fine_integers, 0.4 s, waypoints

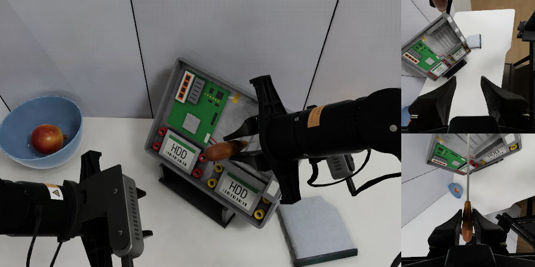R 328 -8 352, 31 66 -69, -75 -27 -60, 20. L 242 127 300, 34 -55 -76, -94 -28 -22, 51. Camera 28 19 774, 61 5 -79, 6 -100 -2
32841,-792,35212,-20227,11581,789,2029,24202,12708,29991,21385,-17270,9581,5103

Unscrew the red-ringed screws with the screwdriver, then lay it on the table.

29830,3758,28284,-20594,13479,3660,22,24209,12715,30001,21387,-17275,9590,5154
